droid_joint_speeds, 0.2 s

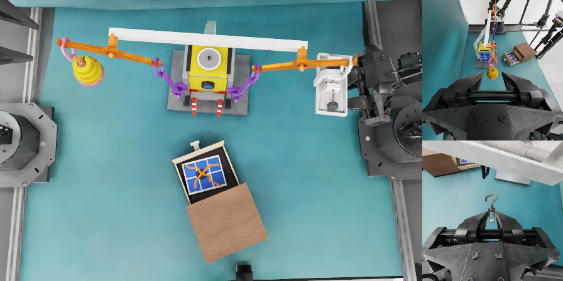R joints -65 -40 74 55 54 -105, 73 -278 100, -9 70 -71, 99 12 -1, 17. L joints 90 -46 43 120 -95 -92, 114 290 308, -6 -86 -51, -100 6 2, 49. Camera -150 0 778, 20 -1 -98, -2 -100 0

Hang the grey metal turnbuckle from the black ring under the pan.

[-0.58, 0.71, -0.18, 0.61, 0.52, -1.03, 0.98, 0.00, 0.00, 0.00, 0.00, 0.00, 0.00, 0.21]
